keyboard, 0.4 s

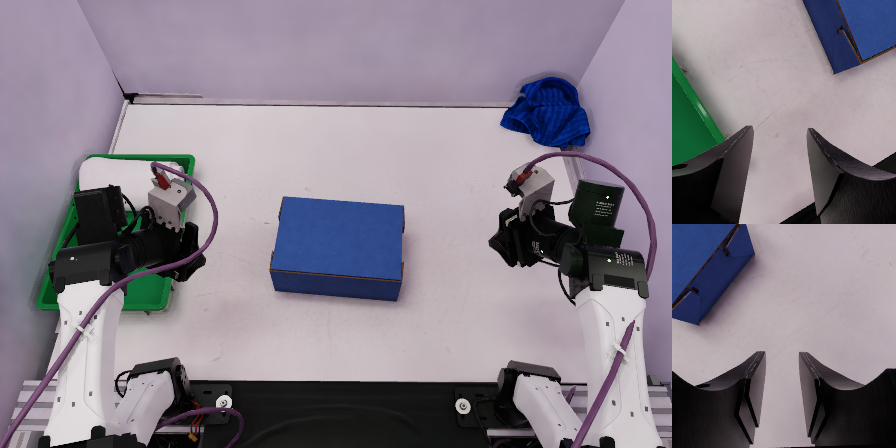R 283 731 419, -42 59 69, 85 -1 53, 29. L -257 757 402, 44 66 61, 85 -9 -52, 44. Camera 943, 0 85 52, 100 0 0

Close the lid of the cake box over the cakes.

R> d5 r2 w2 L> a9 r2 s1
